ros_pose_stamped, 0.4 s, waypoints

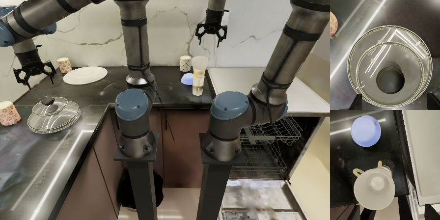R 442 -147 285, 4 8 -100, -17 -98 -8, 87. L 172 623 185, 1 0 -100, 64 -77 1, 87. Camera -560 5 579, 82 7 -57, 7 -100 -3
right_pose: {position: {x: 0.4421, y: -0.1468, z: 0.2848}, orientation: {x: -0.995, y: 0.085, z: -0.016, w: 0.039}}
right_gripper: {position: 0.0872}
left_pose: {position: {x: 0.1722, y: 0.6233, z: 0.1853}, orientation: {x: 0.940, y: 0.342, z: 0.005, w: 0.002}}
left_gripper: {position: 0.0871}

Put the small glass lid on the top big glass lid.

finished: true
